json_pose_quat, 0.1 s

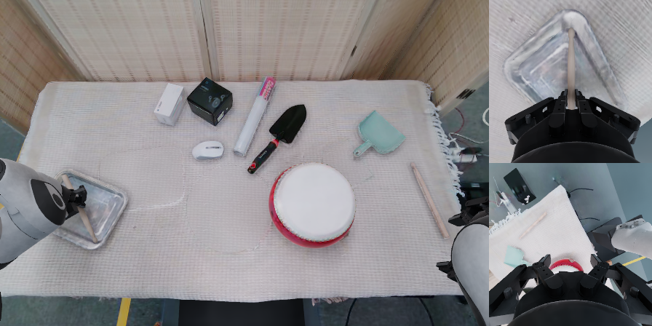R 289 -412 308, -1 -1 -100, -88 48 0, 85. L 445 471 32, 6 4 -100, -54 84 0, 14. Camera 231 -34 869, 38 1 -93, -1 -100 -1
{"right": {"position": [0.289, -0.412, 0.308], "rotation": [0.005, 0.509, -0.861, 0.003], "gripper": 0.085}, "left": {"position": [0.445, 0.471, 0.032], "rotation": [0.034, -0.282, 0.959, 0.011], "gripper": 0.014}}

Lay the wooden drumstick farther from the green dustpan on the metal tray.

{"left": {"position": [0.444, 0.471, 0.032], "gripper": 0.005}}
